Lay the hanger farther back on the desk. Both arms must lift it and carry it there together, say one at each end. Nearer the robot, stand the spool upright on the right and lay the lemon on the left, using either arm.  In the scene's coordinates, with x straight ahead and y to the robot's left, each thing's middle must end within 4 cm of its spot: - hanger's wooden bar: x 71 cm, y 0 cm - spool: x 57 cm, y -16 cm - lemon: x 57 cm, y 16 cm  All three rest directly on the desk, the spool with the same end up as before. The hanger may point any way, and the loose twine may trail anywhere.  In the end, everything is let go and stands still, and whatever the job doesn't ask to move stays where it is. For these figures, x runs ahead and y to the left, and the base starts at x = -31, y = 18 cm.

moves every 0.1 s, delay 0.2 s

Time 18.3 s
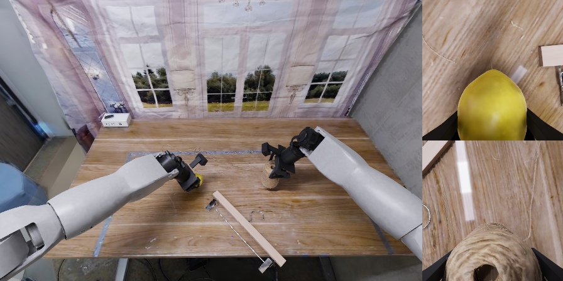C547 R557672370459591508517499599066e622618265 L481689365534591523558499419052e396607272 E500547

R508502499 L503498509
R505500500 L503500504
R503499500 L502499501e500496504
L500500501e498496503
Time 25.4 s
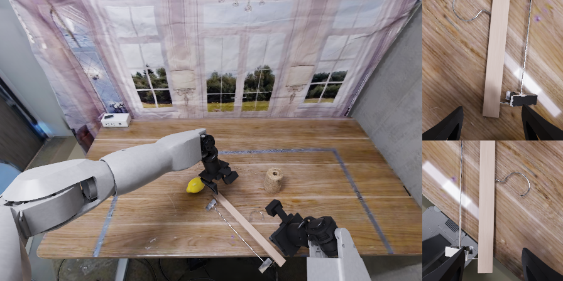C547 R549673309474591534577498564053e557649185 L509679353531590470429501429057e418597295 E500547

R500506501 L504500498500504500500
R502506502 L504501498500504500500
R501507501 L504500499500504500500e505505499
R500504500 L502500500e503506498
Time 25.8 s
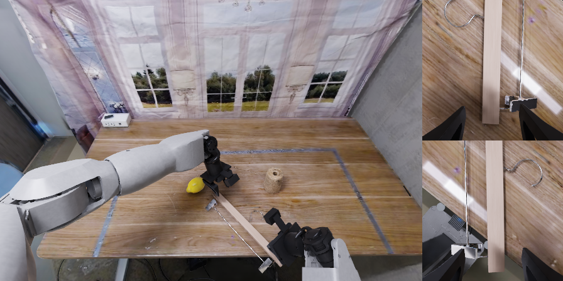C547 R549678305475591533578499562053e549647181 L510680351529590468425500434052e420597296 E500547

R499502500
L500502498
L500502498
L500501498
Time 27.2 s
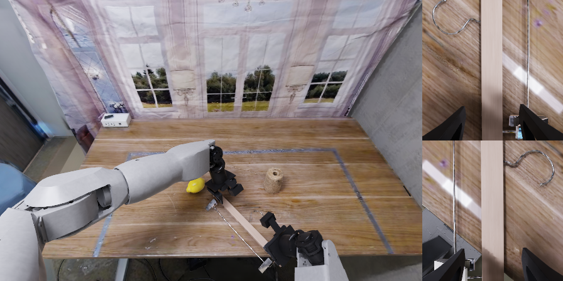C547 R547690308474591533578500563053e547647182 L514690346528591468424500435052e424603294 E500547

R501512504 L505511498e506511495
R498512505 L506511496
R496509504e508503504 L505511494
R497506504e510503504 L503510495
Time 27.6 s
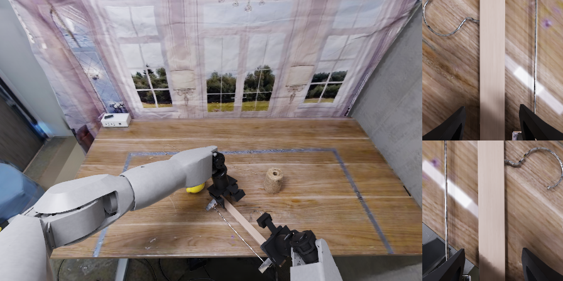C547 R547695309474591533578499563053e549648183 L516695345527591468424500435052e427607292 E500547

R498506503 L503507497
R501506503 L503506498
R499506503 L503507498
R498506503 L503508497
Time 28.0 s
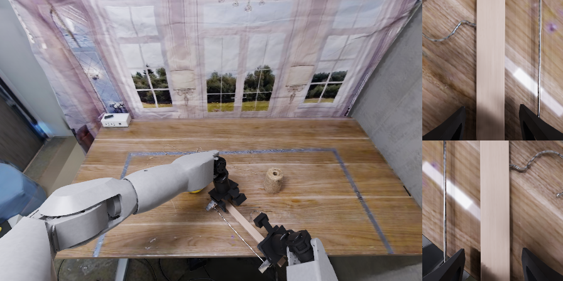C547 R545698311473591533577500563053e550648184 L517698343527591468424500435052e428608292 E500547

R499504503e508502503 L502505497
R500501502500499500492e509502502 L502502499500500500492
R501500501500499500492 L502500500500500500492
R502500501500500499485 L501499501500500500485
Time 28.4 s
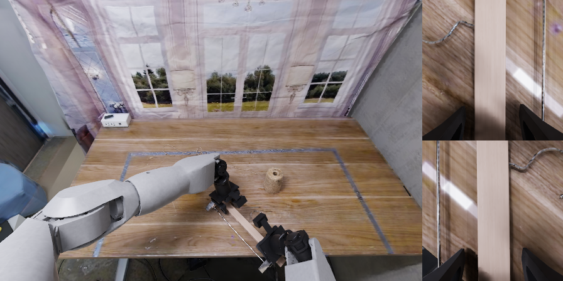C547 R544700312473590533577500563051e550648185 L517701342527591468424500435050e429609291 E500547

R501500500499500499485 L501499501500500500485
R501500500499500500485 L501499501500500500485
R502500500500500500485 L501500501500500500485
R501500500500500500485 L501500500500500500485
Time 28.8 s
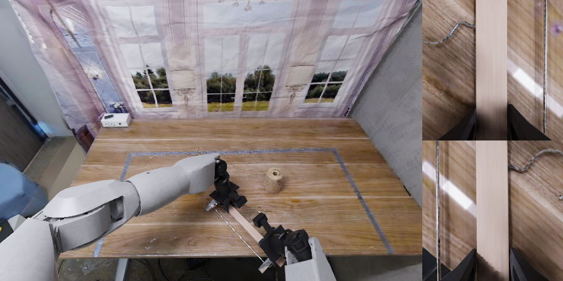C547 R544700312473591533577500563030e551648185 L517701342527591468424500435030e429610291 E500547

R500500500500500500485 L501500500500500500492
R500500500500500500492 L500500500500500500492
R500500500500500500492 L500500500500500500492
R500500500500500500492
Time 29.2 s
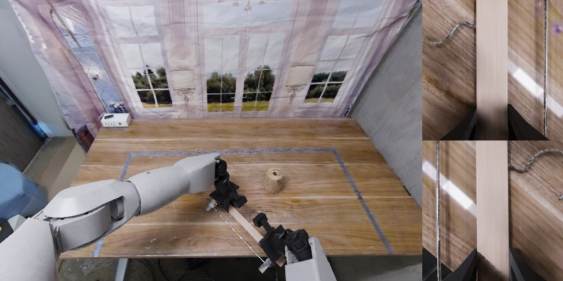C547 R544700312473591533577500564029e552648185 L517701342527591468424500435029e429610291 E500547

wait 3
R500488503500499500490 L499488502
R500476506500498500490 L498476505500498500490
R502458513501497499490 L496459508500497500490
R501444520502496499490 L494445513501497499490
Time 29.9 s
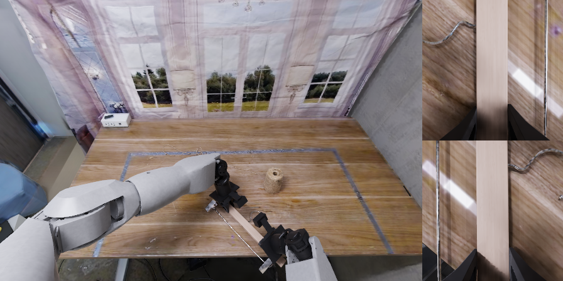C547 R544698311473591531577501564029e553649186 L518700342527591467425499434029e428609292 E500547

R501439525503494500490 L493440517501495499490
R502440527503494500490e514507539 L493442518501494499490
R503448535502492499490e508506551 L491450523500492499490
R500455543502490500490 L488456529501490500490e491488504
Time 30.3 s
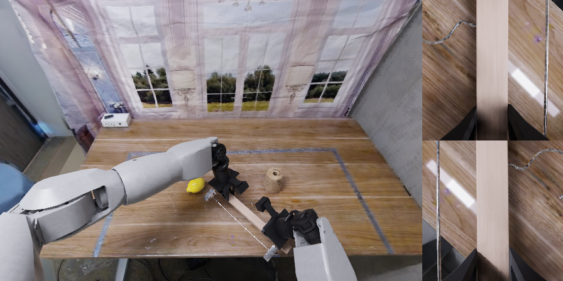C547 R545678317471591529573501568029e562651195 L516680346529591469429499430029e422602294 E500547

R499468547502489500490 L487470530501490500490e496493502
R502478545501489499490e509498558 L490484527500490500490
R502486542500489500490e504496552 L491490525500490500490
R500491527501493500490 L493493517500494500490
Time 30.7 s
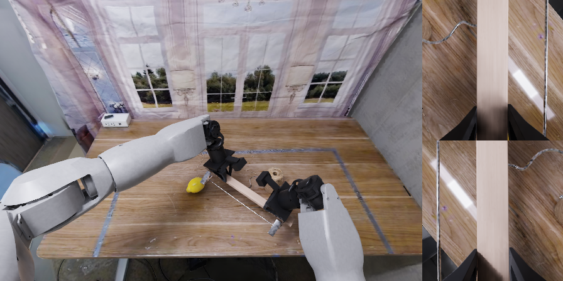C547 R545663332468591527564500577029e567652214 L513665357533591474438500421029e419597295 E500547

R500495526501494500490 L492497516500495501490
R499495532501492500490 L492499520500493501490
R500498539500490500490 L492499525500490500490
R502495528501494500490 L495499516500494500490
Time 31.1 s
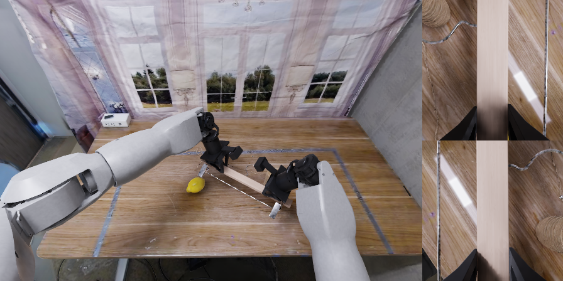C547 R544661343465591523555500584029e568651229 L510663365536591478447500415029e419596296 E500547

R500495528501494500490e514491530 L494498516500494500490
R499496533501492500490e519488536 L493500520500492500490
R502499538500490499490 L494500524500491500490
R503495528501494499490 L497499516500494500490
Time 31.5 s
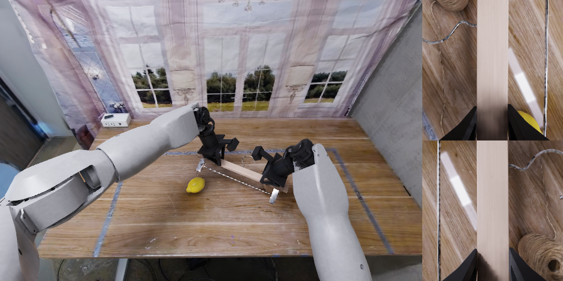C547 R544661355462590519545500589029e571648241 L507662373538591482457500410029e421596298 E500547

R500495528501494500490e515486530 L496498516500495500490
R497497533500492501490e518482536 L493500519500493501490
R501498539500490499490 L494500523500490500490
R504494528501493499490 L498499516500494500490
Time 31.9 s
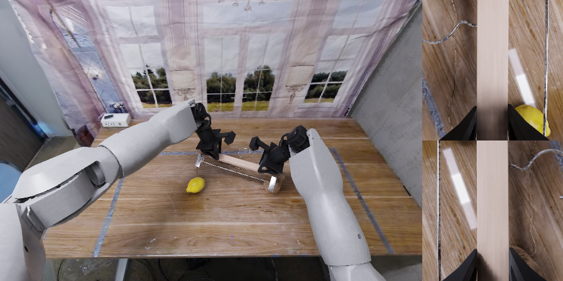C547 R543662367460590515536500593029e576643254 L505663380539591486467499406029e424595299 E500547

R500495528501494500490e510481529 L496498516500495500490
R498497533501492500490e511476535 L494499519500493500490
R500499538500490499490 L495501522500490500490
R504495528501493499490 L499499515500494500490
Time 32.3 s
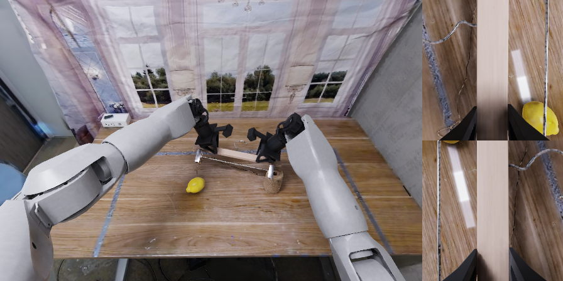C547 R542662378459590511526500597029e579635267 L503663388540591490477500403029e428595300 E500547

R499498527501494500490 L498502515500495500490
R496504532501493500490e497472533 L494508519500494500490
R496510536500491500490e493464539 L493512522500491500490
R499502526500494500490 L497507514500494500490
